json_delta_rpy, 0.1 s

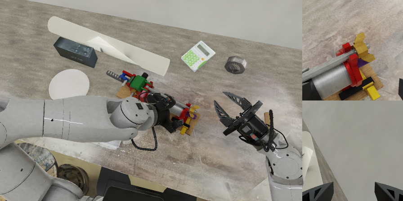R 422 -197 329, 60 80 0, 62 -46 64, 39. L 376 -49 246, 47 -47 -74, -70 -71 1, 89. Camera 105 -29 965, 38 9 -92, 23 -97 0

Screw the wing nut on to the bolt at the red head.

{"right": {"position": {"x": -0.9, "y": 0.7, "z": -1.5}, "rotation": {"roll": -4.3, "pitch": -6.3, "yaw": 0.5}, "grip": 0.46}, "left": {"grip": 1.00}}
